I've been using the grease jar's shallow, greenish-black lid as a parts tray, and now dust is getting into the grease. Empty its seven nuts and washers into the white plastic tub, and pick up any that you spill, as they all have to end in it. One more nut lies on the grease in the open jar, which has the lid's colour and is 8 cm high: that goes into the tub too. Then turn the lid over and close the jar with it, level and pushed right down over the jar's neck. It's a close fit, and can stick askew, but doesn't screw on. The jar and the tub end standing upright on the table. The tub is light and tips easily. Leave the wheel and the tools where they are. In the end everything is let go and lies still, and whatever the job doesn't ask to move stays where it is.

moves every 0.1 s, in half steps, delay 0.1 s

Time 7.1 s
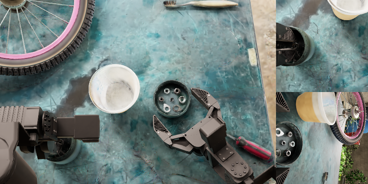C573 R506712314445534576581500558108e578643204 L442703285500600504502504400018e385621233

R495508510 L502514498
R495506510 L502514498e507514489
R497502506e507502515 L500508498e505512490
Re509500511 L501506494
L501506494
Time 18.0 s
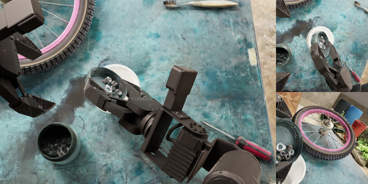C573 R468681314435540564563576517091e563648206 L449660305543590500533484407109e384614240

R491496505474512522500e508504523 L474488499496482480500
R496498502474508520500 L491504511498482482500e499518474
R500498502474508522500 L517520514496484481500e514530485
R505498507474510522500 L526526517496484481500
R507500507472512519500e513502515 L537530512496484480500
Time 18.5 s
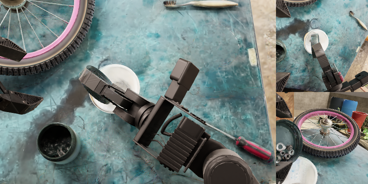C573 R466680315432542560546588491091e561649208 L447659306557582505542475413109e384619232

R506502505472512519500e522500520 L535530511496482480500
R502502502474508520500 L535528511494484479500
R500502502474510520500 L535528509494484479500
R507500509476514522500 L533526511496482481500
R505500507476514524500e514498505 L533526509496484481500
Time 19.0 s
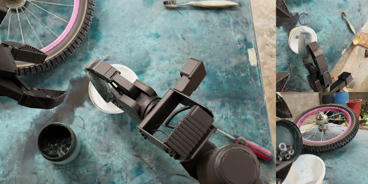C573 R466680316429543556527590465091e561650210 L456665310570571511549465420109e393631229

R510504505476514524500e525498512 L531524509496484480500
R506500503478510522500 L529524509496484480500
R506498503476512524500 L529524507494482479500
R511498507476514524500e512498503 L527522507494482479500
R512500505477512526500e525498509 L525522507496486483500e534524479
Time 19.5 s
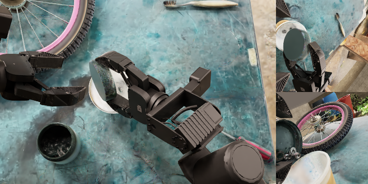C573 R468679317426540555501582443091e562649210 L464670312579558520553453429109e404641224

R510496503481508526500 L523522506497490488500e528518485
R510498503481508528500 L523520506499494494500
R514502505481510528500e520496504 L523520506
R510504505488506515500e533496515 L522518506
R504506500 L520518506
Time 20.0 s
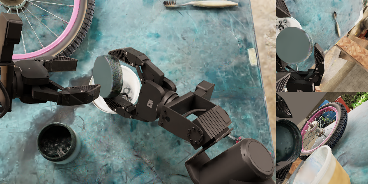C573 R471679318422531555477568430091e566649211 L471674314582553524553448433109e411645222

R496498500 L520516506
R498496500e525496516 L518514506
Re532494521 L512510505
L508508505e496496504
L508508505e493496505
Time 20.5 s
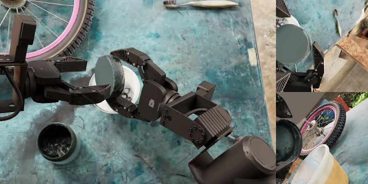C573 R471679318422531555477567430091e572648215 L475677315582552524553448433109e414646222

L508510505
Re526494519 L510510505
Re528494521 L510508505
L508508505
L504506502
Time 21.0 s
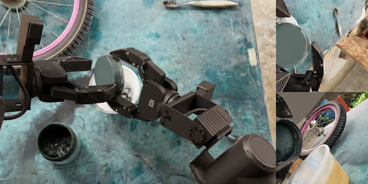C573 R471679318422531555477567430091e574647217 L477679316582552524553448433109e414645223

L500504502
hold
hold
hold
hold
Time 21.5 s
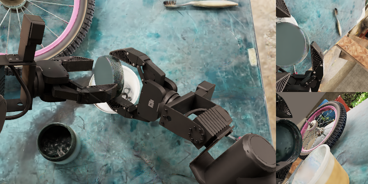C573 R471679318422531555477567430091e575647217 L478679316582552524553448433109e415645223

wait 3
L502502500500500500494
L506502501500500500494
L504502500498500500488
L502500500498500500488
L500498500500500500488
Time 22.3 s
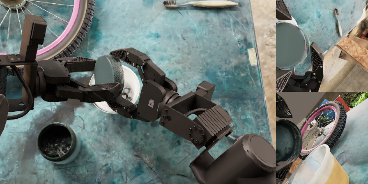C573 R471679318422531555477567430091e575647217 L478680316581553524553448433100e415646223

L502498500500500500488
L502498500500500500488
L500498500500500500488
L500500500500500500488
L500500500500500500494
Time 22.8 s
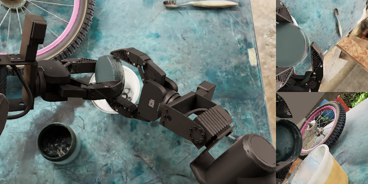C573 R471679318422531555477567430091e575647217 L478680316582553524553448434089e415646224

L500500500500500500494
L500500500500500500494
R511494491500500500518 L488494495502504504504
R522490482500500500518 L477488490503510508500
R538490480500502500514 L462490482506516517500
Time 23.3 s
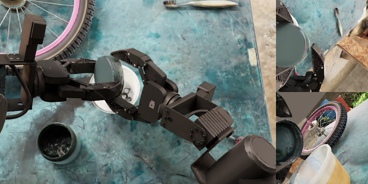C573 R471678317422530554477567430098e576646216 L477679315581554522553449432089e413645224

R546492478498502498507 L456490476510520521500
R546490480 L449492467510522523500
R546490482 L444494460508522521500
R533498489 L459498472505516515500
R531498491 L459502472505514515500
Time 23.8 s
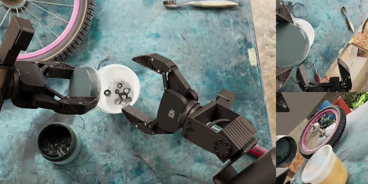C573 R480674311422530554477567430109e583642210 L465677308574566513548463421089e398637223

R535492489 L452504461506518519500
R531496493 L461504470505514515500
R531498491 L463508466505516515500
R535494489 L454512457508522519500
R539492490 L448516453508524523500
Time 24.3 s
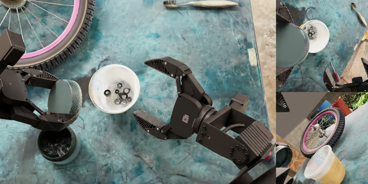C573 R486671308422530554477567429109e588639206 L454678300565576507541474413089e388630219

R537490492 L452520453506524523500
R535492493 L458520458508524523500
R533494493 L462520460508522523500
R533494495 L467522463506524523500
R530494497 L471524467506524523500
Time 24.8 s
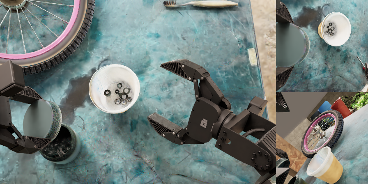C573 R493667306422530554477567429109e594634203 L442683290548588502526488404089e379621214

R520498500 L484514480503514512500
R518500500 L490512483503512512500
R518498498 L485516486504516517500
R518500500 L491514485503516512500
R516500500 L493512489505514513500
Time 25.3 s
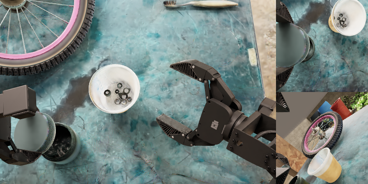C573 R497666305422530554477567429109e596631201 L437688286535594500513496401089e376617213

R514500501 L495512491505514513500
R514500501 L497512490503514510500
R512502501 L497510494503510510500
R512502501 L498510496501506506500
R512500501 L500510496
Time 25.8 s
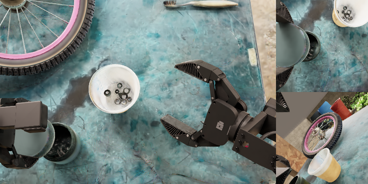C573 R499665304422530554477567429109e597630200 L435691284525597501503500400089e376616214

R514500501 L498512498500502502500
R510504501 L498508496
R508504503e495502493 L500504496
R506504503
R508506505
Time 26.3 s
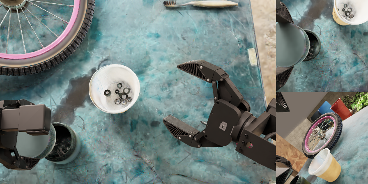C573 R500664304422530554477567429109e598629199 L435692284524597501502501400089e376616214

R506506503
R506506503
R506506503
R504502502
hold
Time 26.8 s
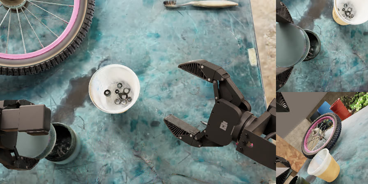C573 R501664304422531555477567430109e597629199 L435692284524597501502500400089e376616214

hold
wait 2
L512502499
L524506500
L528512501
L522516502
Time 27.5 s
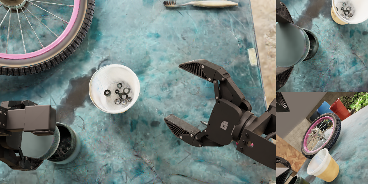C573 R501665304422531555477567429109e597629199 L438693284524597500502500400089e377618215

L514520501
L510520503
L508514501
L510508499
L512504499
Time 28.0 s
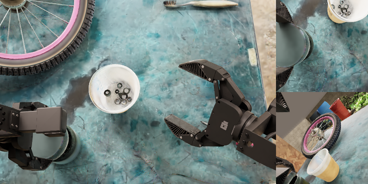C573 R501665304422531555477567429109e597629199 L441697284524597501501500400089e380621216

L514502499
L512502501500500504500
L512502503499500508500
L512504501501500512500
L510506501500500516500
